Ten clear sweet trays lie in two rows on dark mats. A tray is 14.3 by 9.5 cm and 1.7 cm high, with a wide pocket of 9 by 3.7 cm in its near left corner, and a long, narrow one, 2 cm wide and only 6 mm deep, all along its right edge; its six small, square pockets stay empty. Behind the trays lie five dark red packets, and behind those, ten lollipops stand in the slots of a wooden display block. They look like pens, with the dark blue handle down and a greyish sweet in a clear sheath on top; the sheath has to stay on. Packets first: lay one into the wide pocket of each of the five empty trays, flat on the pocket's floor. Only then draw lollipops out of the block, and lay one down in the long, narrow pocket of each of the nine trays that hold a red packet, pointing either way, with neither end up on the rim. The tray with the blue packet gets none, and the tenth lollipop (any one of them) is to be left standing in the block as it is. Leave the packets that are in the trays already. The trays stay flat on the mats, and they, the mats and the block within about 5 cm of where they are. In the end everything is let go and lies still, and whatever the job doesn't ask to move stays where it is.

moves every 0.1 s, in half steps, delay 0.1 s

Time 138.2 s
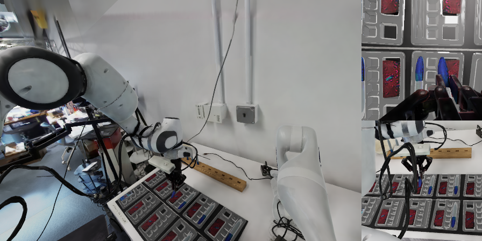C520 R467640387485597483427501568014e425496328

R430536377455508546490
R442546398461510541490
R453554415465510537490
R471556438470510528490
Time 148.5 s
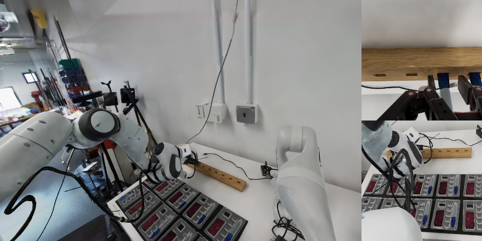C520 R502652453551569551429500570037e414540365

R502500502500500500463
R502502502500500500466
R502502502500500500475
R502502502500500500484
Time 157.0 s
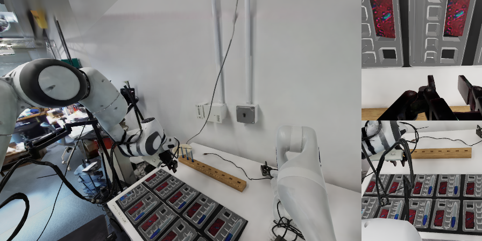C520 R466640428519596519430499571037e414501344

R594542627546496450500
R594548631544494450500
R586556622539494455500
R577560612535492457500
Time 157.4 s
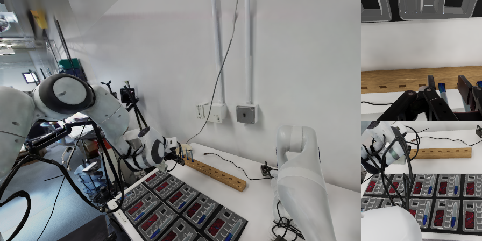C520 R479641442540583540431498573037e406513357

R564560597524492468500
R555556584514492479500
R544550571507492487500
R541538561505492492500
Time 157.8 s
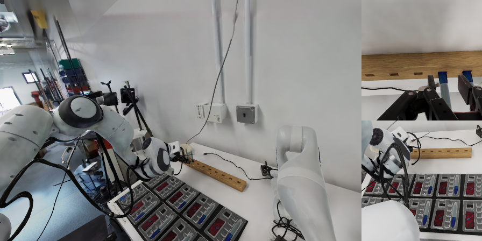C520 R487647453550572548431499572037e401531367

R536534549504494494500
R531536540502494496500
R523540532
R516542529
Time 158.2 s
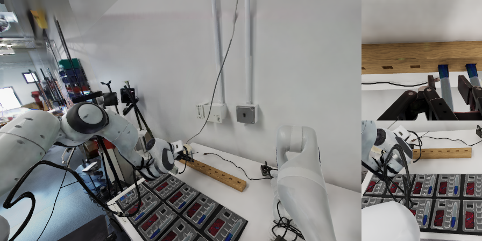C520 R492647458551569551430499572037e404537368

R510540523
R504538520
R501536516
R499534514
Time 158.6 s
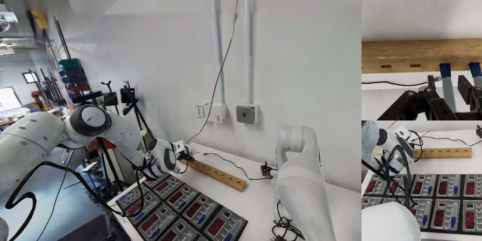C520 R494648459552569551430499572037e405539368

R499534512
R499534512
R499528512
R501520510
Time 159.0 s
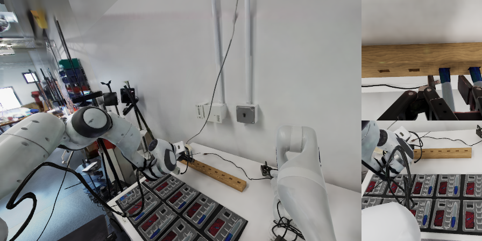C520 R493651460551569551430499571037e406540369

R503508508
R502498506
R500494502
R498494500
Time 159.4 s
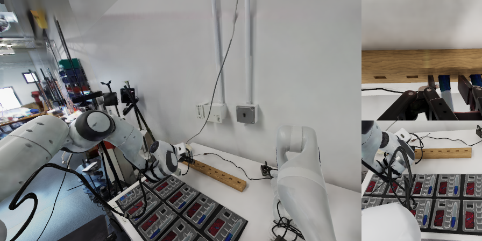C520 R494653461550569552429500570037e407543369

R496496498
R496498496
R496498496
R496498496
R498498496
R498498496
R498496496
R498496496
R498496496
R498496496
R498498496
R498498494
R496500494
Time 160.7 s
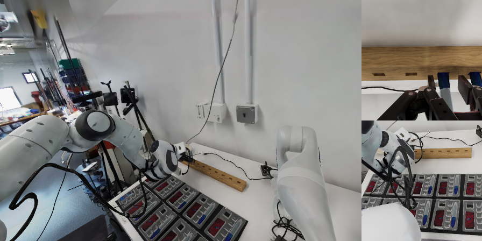C520 R494652462550569552428500570037e407543369

R496500496
hold
hold
hold
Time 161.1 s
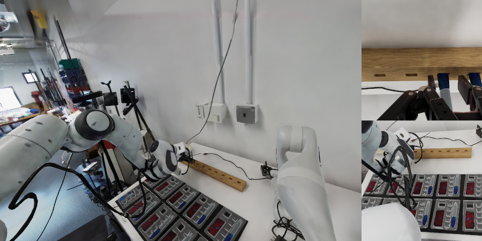C520 R493652461550569551429500570037e407542369

hold
hold
R504500500500502498463
R504500500500502498463
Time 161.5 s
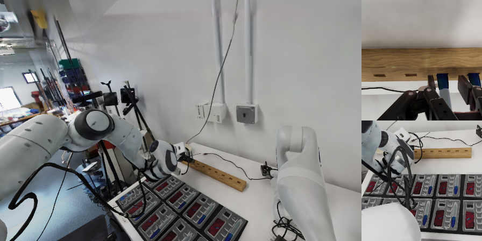C520 R493652461550570551429500570035e407542369

R504500500500502498466
R506500500500502498475
R506500500500502500484
R504500500500502500485
